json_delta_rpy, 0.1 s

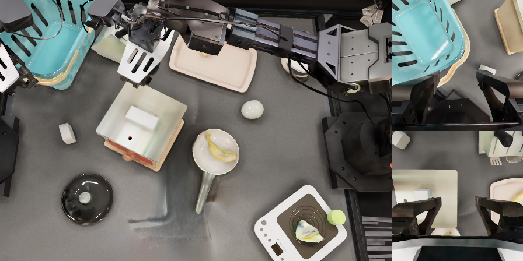R 135 70 185, 7 12 -99, 89 -46 0, 52. L 129 313 181, 20 -23 -95, -76 -65 0, 52. Camera -183 40 781, 30 -10 -95, -4 -99 10

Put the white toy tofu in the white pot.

{"right": {"position": {"x": -7.1, "y": 1.1, "z": -0.7}, "rotation": {"roll": -0.2, "pitch": -0.2, "yaw": 0.1}}, "left": {"position": {"x": 1.3, "y": 2.6, "z": 0.1}, "rotation": {"roll": 0.8, "pitch": 0.5, "yaw": 0.7}}}
